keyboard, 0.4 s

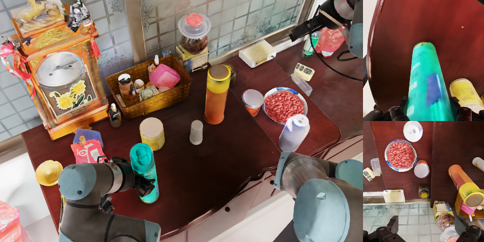R 346 696 742, -25 88 41, -88 -2 -48, 87. L -111 950 424, 37 83 42, -72 -2 69, 65. Camera 1118, 0 84 54, 100 0 0

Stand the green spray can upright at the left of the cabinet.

L> d2 r4 w2 i1 x40
